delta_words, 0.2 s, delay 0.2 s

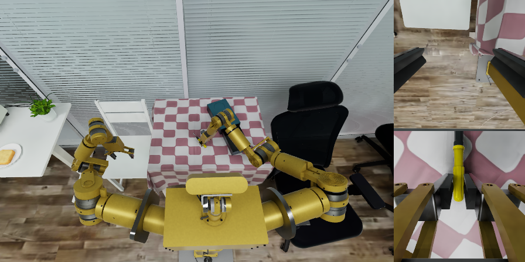R 29 1214 672, -16 97 20, 79 0 61, 15. L -445 1113 521, 2 100 2, 100 -2 4, 91. Camera 1240, -1 84 54, 100 1 0

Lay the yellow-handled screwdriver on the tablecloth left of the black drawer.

R left 1 down 2 away 1 tipleft 1 open 25 L right 0 tipaway 0
